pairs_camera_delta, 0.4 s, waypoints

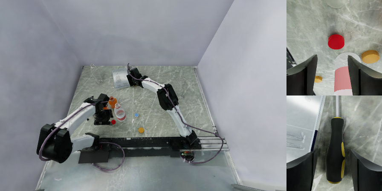R -87 -123 1049, -34 -24 91, 89 -40 22, 52. L -233 179 824, -2 55 84, -5 -84 54, 51. Camera 855, 2 -52 -85

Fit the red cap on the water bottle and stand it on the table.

R: position x=-10 y=-17 z=-61 rotation rx=+3.5 ry=-6.6 rz=-1.5 grip=+2 | L: position x=+3 y=+5 z=+11 rotation rx=+1.7 ry=+0.7 rz=+0.0 grip=+1
